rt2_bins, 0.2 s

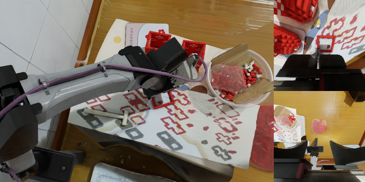R 272 -451 320, 47 -3 -88, -1 -100 2, 87. L 294 78 24, 13 -27 -95, -89 -46 0, 0. Camera 132 49 639, 23 14 -96, 19 -98 -9

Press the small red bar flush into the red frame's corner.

0 128 128 128 128 128 128 0 133 122 151 118 119 128 205
